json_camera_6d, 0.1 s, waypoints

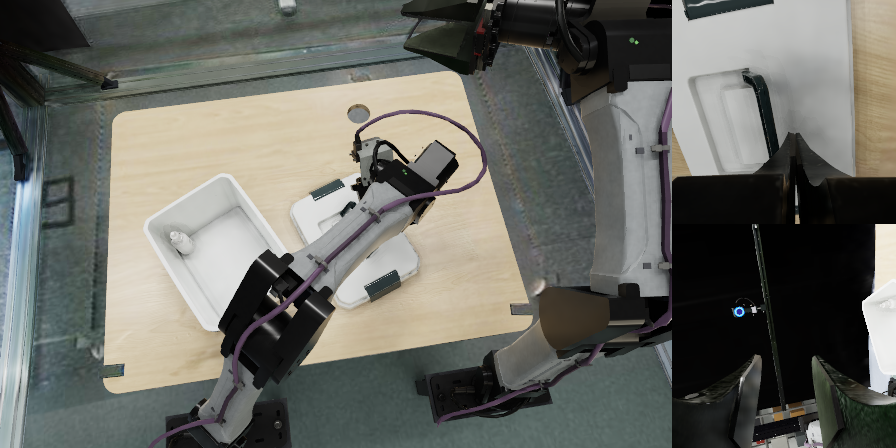R 91 -225 487, -90 -30 33, 18 44 88, 42. L 67 -10 814, -24 -9 97, 93 -31 20, 0. Camera 826, 0 -34 -94
{"right": {"position": [0.091, -0.225, 0.487], "rotation": [0.408, -0.846, 0.344, 0.178, 0.443, 0.879], "gripper": 0.042}, "left": {"position": [0.067, -0.010, 0.814], "rotation": [-0.282, -0.946, -0.158, 0.929, -0.310, 0.204], "gripper": 0.000}}

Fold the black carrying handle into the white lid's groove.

{"right": {"position": [0.090, -0.225, 0.488], "rotation": [0.406, -0.848, 0.340, 0.177, 0.438, 0.881], "gripper": 0.042}, "left": {"position": [0.059, -0.020, 0.799], "rotation": [-0.289, -0.940, -0.180, 0.935, -0.317, 0.155], "gripper": 0.000}}
